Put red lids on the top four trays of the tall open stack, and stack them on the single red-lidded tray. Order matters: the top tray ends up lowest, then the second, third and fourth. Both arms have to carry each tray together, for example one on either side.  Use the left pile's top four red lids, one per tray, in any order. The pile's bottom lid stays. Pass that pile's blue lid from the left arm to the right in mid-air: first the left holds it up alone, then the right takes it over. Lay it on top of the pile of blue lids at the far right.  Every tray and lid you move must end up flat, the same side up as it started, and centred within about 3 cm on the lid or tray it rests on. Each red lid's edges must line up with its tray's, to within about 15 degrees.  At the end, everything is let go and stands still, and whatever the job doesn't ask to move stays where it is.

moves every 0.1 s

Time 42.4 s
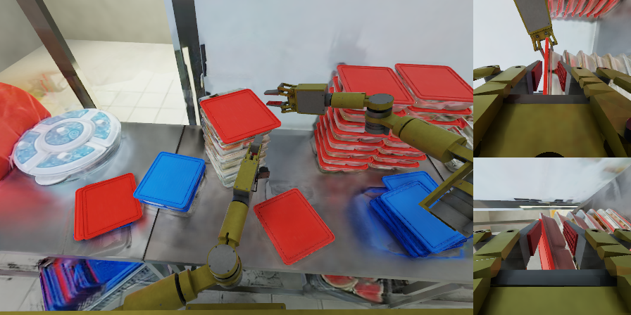C550 R526619427419531550527595485034e623587311 L516620371527501596501600499020e427636252 E500549

L502499500500500500475
L498499504499500501486
L496499508497500501500
L494498513495500501500
L492497517494500502500
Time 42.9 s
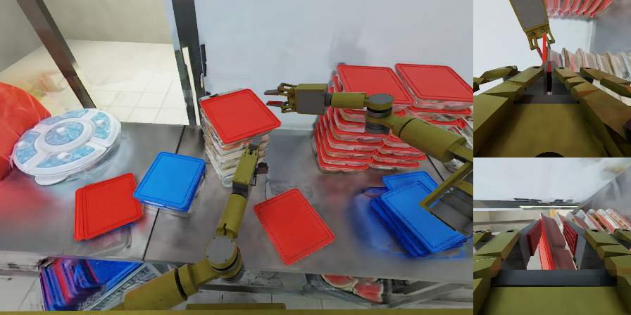C550 R526619427419531550527595485034e623587311 L515620375527507596498600493000e428635253 E500549

L492497517494500502500
L493497516495500501500
L495497511497500501500
L497497507498500501500
L499498501499500500536e496498510
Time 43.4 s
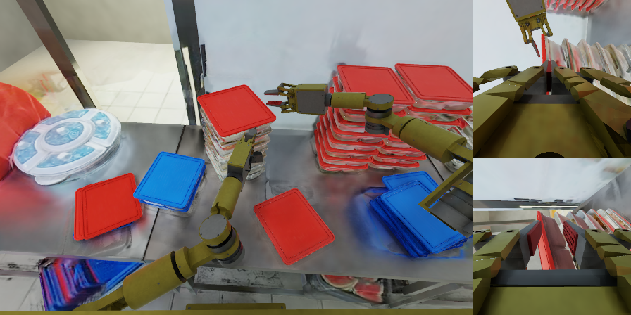C550 R526619427419531550527595485034e623587311 L512619381527514595496599486000e428634259 E500549

L500499496500500500536e495499507
L499499485500500500531
L496499476501500500511
L486501477502503500500
L475503481502504500500
